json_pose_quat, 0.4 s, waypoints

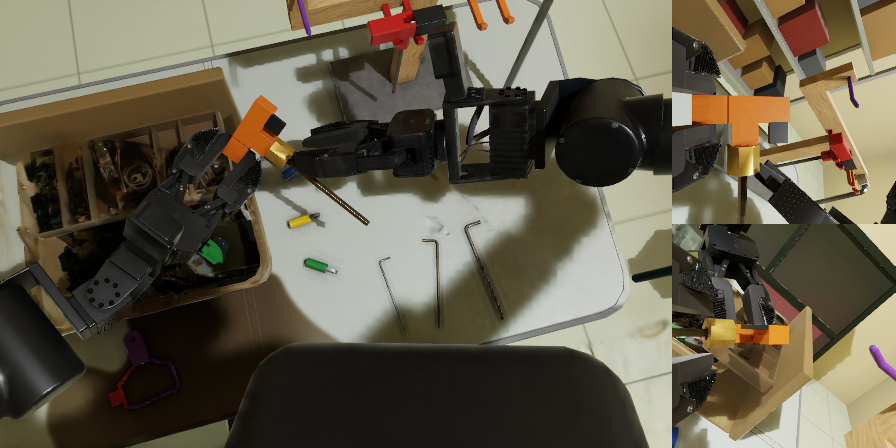R 400 6 176, 27 92 -30, 64 -40 -66, 36. L 427 96 157, 70 -65 -29, -71 -64 -27, 26. Camera 156 24 780, 23 -5 -97, -23 -97 0
{"right": {"position": [0.400, 0.006, 0.176], "rotation": [0.506, -0.778, -0.210, -0.309], "gripper": 0.036}, "left": {"position": [0.427, 0.096, 0.157], "rotation": [0.135, 0.697, -0.399, 0.579], "gripper": 0.026}}

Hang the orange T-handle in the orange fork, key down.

{"right": {"position": [0.390, -0.013, 0.187], "rotation": [0.462, -0.789, -0.225, -0.336], "gripper": 0.030}, "left": {"position": [0.430, 0.097, 0.161], "rotation": [0.121, 0.697, -0.405, 0.579], "gripper": 0.000}}
